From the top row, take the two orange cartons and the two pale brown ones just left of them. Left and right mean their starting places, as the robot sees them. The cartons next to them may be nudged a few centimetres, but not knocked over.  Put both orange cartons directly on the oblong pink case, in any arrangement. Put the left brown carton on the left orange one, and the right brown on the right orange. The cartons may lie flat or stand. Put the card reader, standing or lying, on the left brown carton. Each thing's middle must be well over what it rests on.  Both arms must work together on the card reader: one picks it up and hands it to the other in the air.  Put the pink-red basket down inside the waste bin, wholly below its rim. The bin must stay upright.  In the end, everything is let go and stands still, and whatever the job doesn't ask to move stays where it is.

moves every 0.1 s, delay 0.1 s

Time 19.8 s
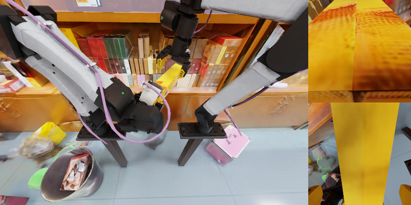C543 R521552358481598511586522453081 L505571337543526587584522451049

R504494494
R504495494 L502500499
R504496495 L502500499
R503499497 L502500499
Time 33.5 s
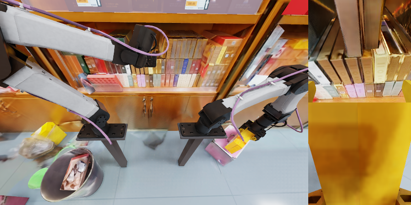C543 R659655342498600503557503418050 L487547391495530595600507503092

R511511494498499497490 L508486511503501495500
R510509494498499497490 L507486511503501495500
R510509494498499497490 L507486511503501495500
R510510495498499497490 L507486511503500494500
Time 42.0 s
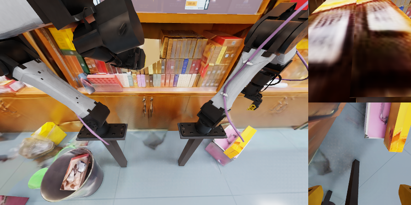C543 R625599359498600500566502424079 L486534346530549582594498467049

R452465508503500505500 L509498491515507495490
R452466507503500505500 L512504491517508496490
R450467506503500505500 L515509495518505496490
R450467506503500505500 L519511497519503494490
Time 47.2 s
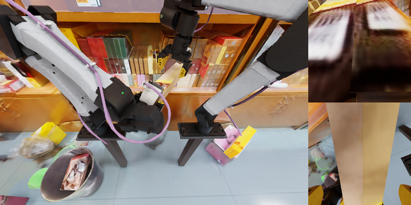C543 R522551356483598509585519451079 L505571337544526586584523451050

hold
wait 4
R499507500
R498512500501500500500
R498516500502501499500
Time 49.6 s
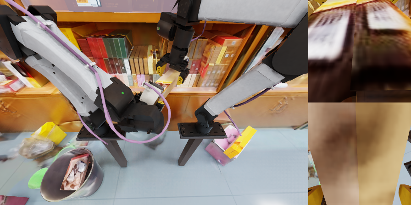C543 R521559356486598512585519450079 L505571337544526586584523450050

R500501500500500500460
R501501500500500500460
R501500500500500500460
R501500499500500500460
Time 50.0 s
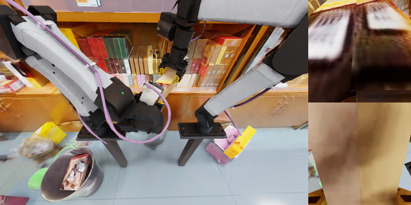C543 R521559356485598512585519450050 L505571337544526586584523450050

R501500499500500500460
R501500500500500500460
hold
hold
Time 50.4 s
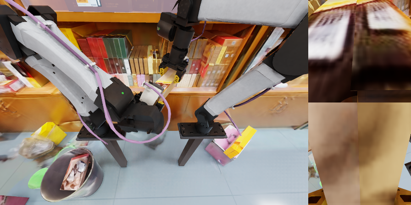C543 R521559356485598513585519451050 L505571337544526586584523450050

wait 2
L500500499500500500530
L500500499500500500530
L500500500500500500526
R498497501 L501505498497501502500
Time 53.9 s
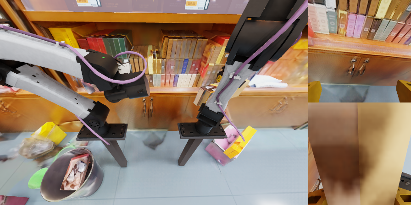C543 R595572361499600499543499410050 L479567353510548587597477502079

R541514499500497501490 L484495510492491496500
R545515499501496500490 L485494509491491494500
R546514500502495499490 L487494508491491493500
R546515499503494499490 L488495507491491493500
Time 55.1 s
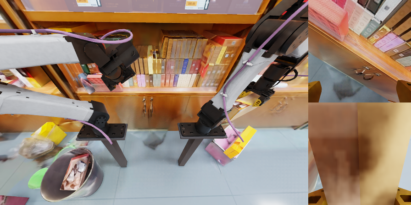C543 R631591353497600498546500411050 L463564362488567574578461548079

R539526490502492499490 L493494507493493489500
R538528488502493499490 L493493507494493488500
R537529488502493499490 L494494507494494488500
R535531488502493499490 L494496507494494488500
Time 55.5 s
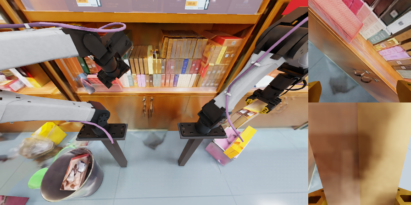C543 R642600349497600498549500413050 L457562365485572567565456562079

R533533488502493498490 L494496508494494488500
R532534489502493498490 L494495509494494488500
R531535489502493498490 L494495509494494488500
R530537489502494498490 L494495509495495488500
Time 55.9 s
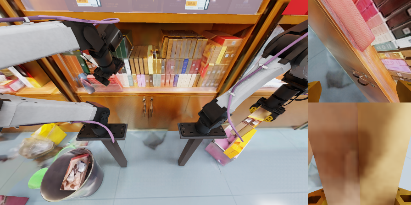C543 R650609345498600499552500415050 L452562367483577561552454572079

R529539489502494498490 L493495508495495487500
R526539489502494498490 L493495508495495487500
R522541492502495498490 L490495509495493486500
R517542494502496498490 L487497509494492485500
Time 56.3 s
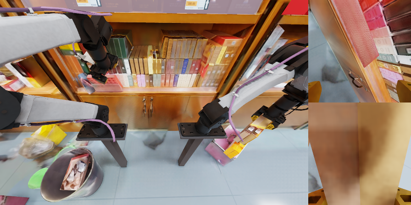C543 R659623340499600499556500417050 L446561370484583554533453582079

R512532498502496499490 L492498506495496488500
R509528500502497499490 L492497505495496486500
R507522501502498499490 L491497505496496486500
R507518501502498498490 L491495505497495487500
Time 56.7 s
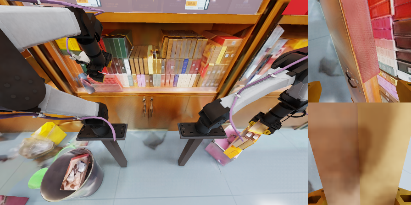C543 R661633339499600499557500418050 L439561372488588546515456589079

R505514501 L494496504498497488500
R503510500 L497496503498499489500
R501508500 L496496503498499490500
R499507500 L498496503499500492500
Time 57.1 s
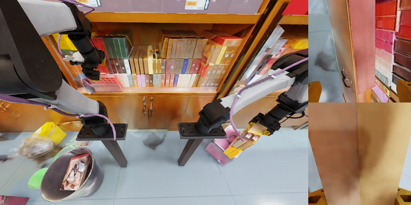C543 R662635339501600500558499418050 L434561373491590542502458591079

R498508500 L502498503500502493500
R498508500 L504501503500503495500
R498507500 L504503504500503495500
R499504500 L503504505500503496500
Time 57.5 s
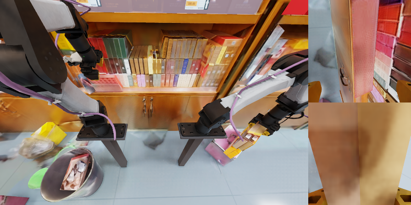C543 R662636339501600500558499419050 L432561374494592540496460592079

L503503505501503496500
R502499502 L504501505502503497500
R502498502 L504499505503504498500
R501499502 L504499504503504498500
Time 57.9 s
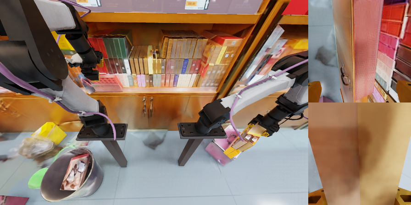C543 R662637339500600500559499419050 L431563374496592538494462592079

R499500502 L504499504503504498500
L504499504503504498500
L503499504502503499500
L502500503502502499500
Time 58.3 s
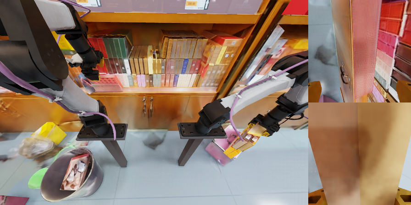C543 R662637339500600500559500419050 L432563375497592539495461592079

L501500502
hold
hold
L500502499
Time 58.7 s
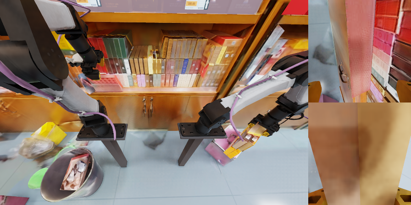C543 R662637339500600501559500419050 L432562376499591541497459591079

L500502499
L500502499
hold
hold
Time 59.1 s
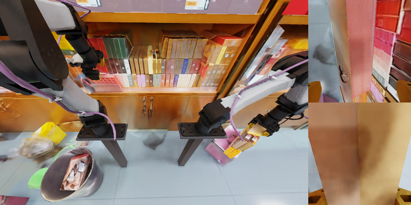C543 R662637339500600501559500419050 L432562376499591540497459591079

hold
R499503500 L501509504
R499507500 L503518509500501500500
R499509500 L503524513
R499510500 L502523515
R498509500 L503519516
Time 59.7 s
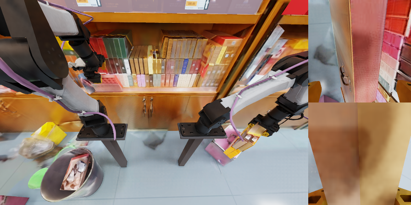C543 R663637339501600501559500419050 L432567376499592539497461592079

R498508500 L503514515
R499506500 L502509512
R499506500 L501508510
R498507500 L502508508
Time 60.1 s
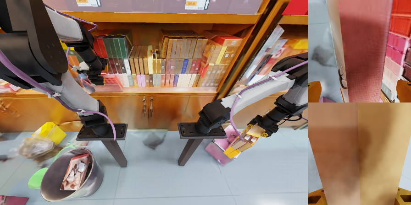C543 R663639339501600501559500419050 L433573380500591540497460591079

R498507500 L502510507
R498507500 L502510507
R498507500 L502510506
R498506500 L502509506
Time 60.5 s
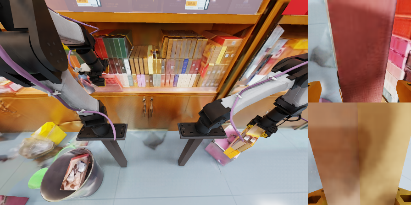C543 R663640339501600501559500419050 L433575381500591541497459591079

R498505500 L503506504
R498504500 L502504504
R498504500 L502502503
R498504500 L502503502
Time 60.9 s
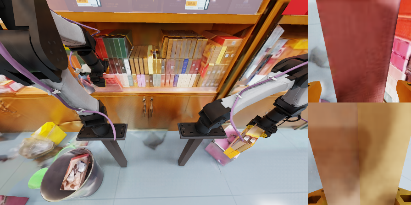C543 R663641339501600501559500419050 L433577382500591541497459591079

R498504500 L503503501
R498503500 L503503501
L502502501
hold
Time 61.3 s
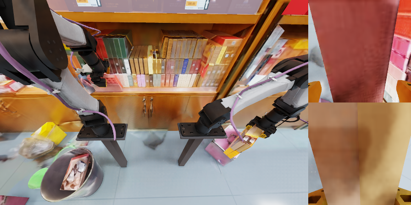C543 R662641339500600501559500419050 L433577383500591541497459591079

hold
hold
hold
hold
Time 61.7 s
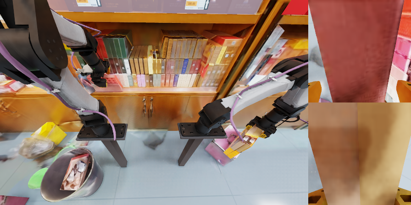C543 R662642339500600501559500419050 L433577383500591541497459591079

hold
hold
R499500500500500500531 L500499500500500500460
R499500500500500500531 L500499500500500500460
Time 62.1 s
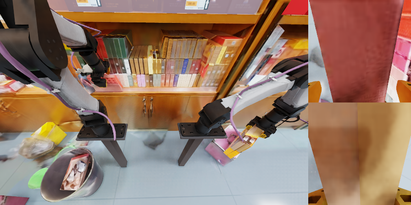C543 R662642339500600501559500419052 L433577383500591540497460591070

R499500500500500500525 L500499500500500500460
L500499500500500500460
L500499500500500500465
L500499500500500500465
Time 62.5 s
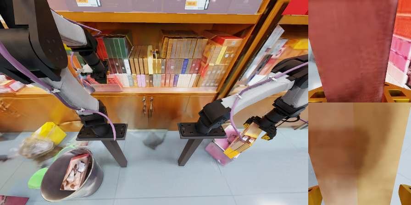C543 R662642339501600501559500419079 L433577383500591540497460591035

L500500500500500500465
R499489499 L500490494
R499478499 L500480489
R498463500 L500475475
R499449500 L500471464
R500448500 L501474464
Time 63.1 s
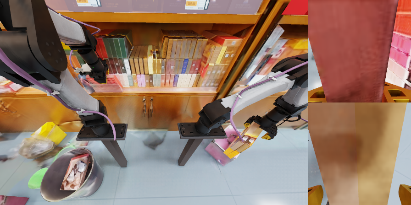C543 R662638339500600501559500419079 L434575379500592540497461592035

R498451500 L502483459499500499490
R496456499 L504491455496501498490
R497456499 L505494450495501497490
R500456500 L504500446494499496490
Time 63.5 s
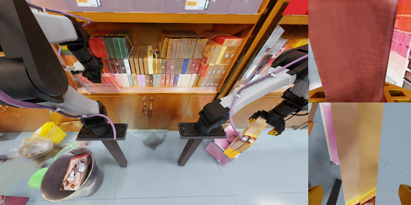C543 R662627339500600500559500419079 L433568369497591541495459591035

R504457501 L503508445491498494490
R503460501 L503513446490497493490
R502469500 L496518453489496493490
R501476500 L489519458489494493490
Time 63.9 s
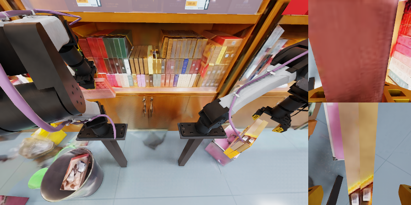C543 R662620339500600500559500419079 L431568356495593537488463592035

R502481500 L492516471492497494490
R503481501 L488515478494498495490
R504481501 L483517483494498494490
R505483501 L478518484494496494490
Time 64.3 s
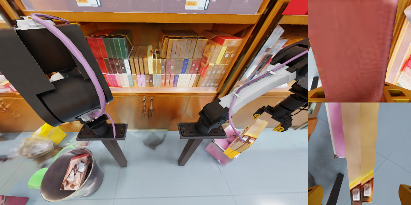C543 R661619339498600500559501419079 L425571346493596528477471593035

R504488501 L474519486495496495490
R502495500 L470517489497497498490
R499501500 L464517490498496500490
R498503500 L462518488498496500490
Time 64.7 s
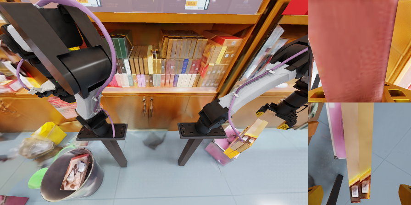C543 R663614339501600501559500419079 L414578339497598519464482592035

R500503500 L462518485499495501490
R500503500 L461517483499495502490
R500503500 L463518479498495502490
R500503500 L465519477497496502490
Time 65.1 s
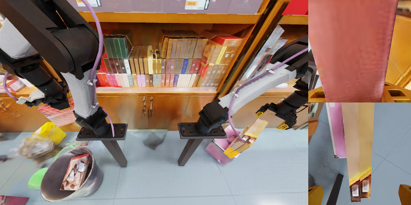C543 R663614339501600501559500419079 L405583335499599516456485589035

R500502500 L466519474497496502490
R500503500 L472519470497497502490
R500502500 L476520466497497502490
R500502500 L480521464497497502490
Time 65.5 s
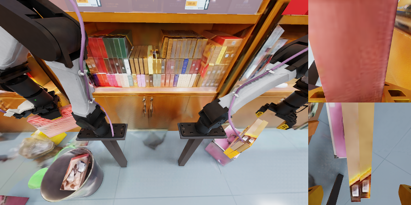C543 R663614339501600501559500419079 L394592326499599511448490585035

R500502500 L487523463497498501490
R500502500 L494526462497498499490
R500502500 L499528461497499498490
R500502500 L502528461497499498490
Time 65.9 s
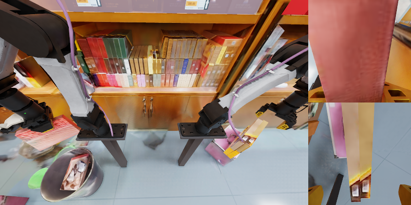C543 R663614339501600501559500419079 L389597316497600509443491582035

R500502500 L504528461497499498490
R500502500 L505528461497500499490
R500502500 L507530462497500499490
R500502500 L508531463497500499490
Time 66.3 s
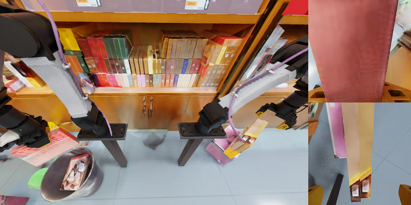C543 R663614339501600501559500419079 L390607302499600505438496578035

L509530466497500499490
R500502500 L506521476
R500502500 L506520481
L506520485499502500490
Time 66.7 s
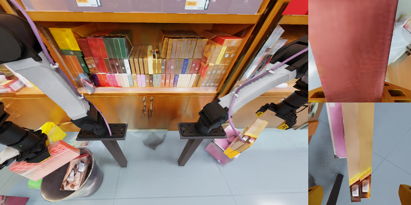C543 R663614339501600501559500419079 L391615292500600502436498577035

L509522486
L510521488
L508515491500500499490
R499502500 L507513495
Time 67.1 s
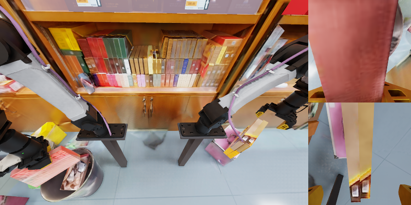C543 R663614339501600501559500419079 L392620288500600501436499577035

L507512498
L508513500
R499502499 L509514500
R499502499 L510513500
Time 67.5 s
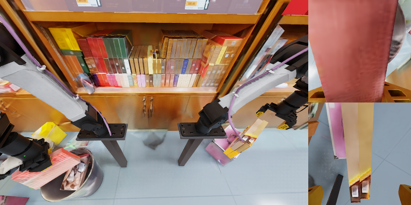C543 R663614339501600501559500419079 L391623287499600500436499577035

R499502500 L509513500
L509510500
L509507500
L510504501
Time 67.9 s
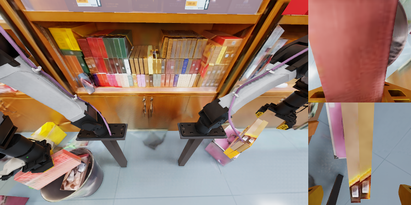C543 R663614339501600501559500419079 L391626287499600500436499577035

L511504501501501497490
L511504501502501497490
L510503501502500497490
L507502501
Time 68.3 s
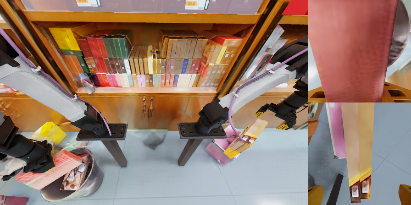C543 R663614339501600501559500419079 L392627287499600500436499577035

L505501502
L503501503
L503500502
L503500502
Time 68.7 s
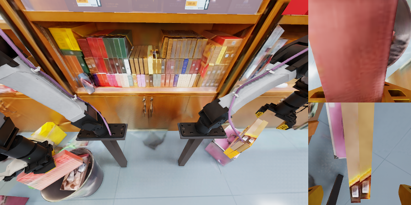C543 R663614339501600501559500419079 L393627286500600501436500577035

L502500502
L502500502
L502500502
L502500502
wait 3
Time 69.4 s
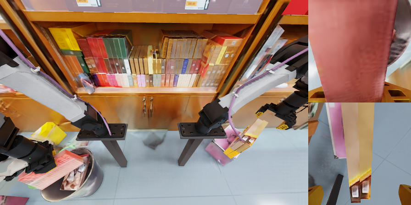C543 R663614339501600501559500419079 L394627287501600501436500577035

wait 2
L499510502499501500490
L498519505499503500490
L496533506499503501490
L489539504499504504490
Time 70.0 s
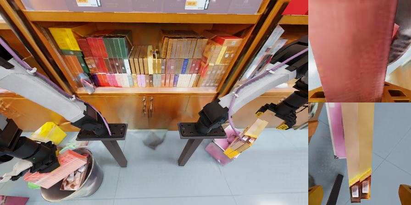C543 R663614339501600501559500419079 L396630288504600503436501577035

L483530500497503506490
L480531497496503508490
L480534496496502508490
L482538496497502508490
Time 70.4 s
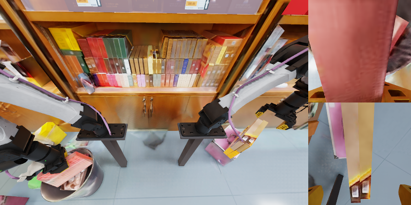C543 R663614339501600501559500419079 L398641290507600504438501578035

L481540495497502508490
L480541495497502507490
L480540495497502507490
L481540495497502507490
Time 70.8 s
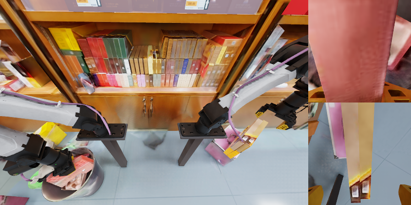C543 R663614339501600501559500419079 L398656290507600504438501578035

L482541495497502507490
L482540496497502506490
L483541496497502506490
L484539496497502506490
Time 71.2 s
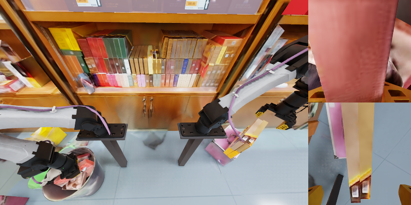C543 R663614339501600501559500419079 L397668290506600503438501578035

L485536497497501506490
L485523497498501505490
L486519497498502505490
L485518497498502505490
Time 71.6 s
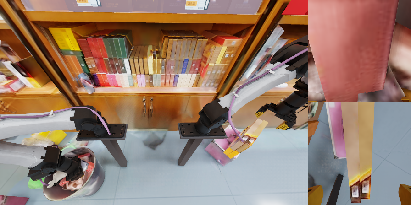C543 R663614339501600501559500419079 L397680290505600503438500579035

L487520498498501504490
L487518498498501504490
L488513498498502504490
L488511498498502504490
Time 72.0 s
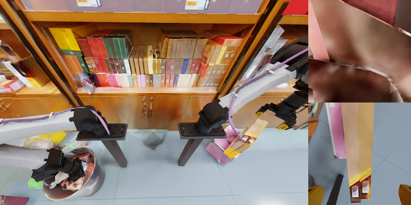C543 R663614339501600501559500419079 L396685290505600503438500579035

L488511498498502504490
L489511499498501504490
L489511499498501504490
L489510499498502504490
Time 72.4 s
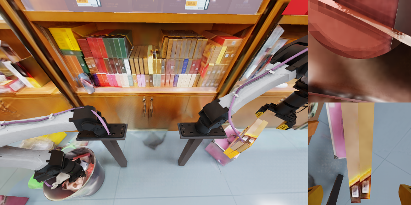C543 R663614339501600501559500419079 L396688289504600503438500579035

L489507499498502504490
L490504499498502504490
L489503499498501504490
L487503498498501504490
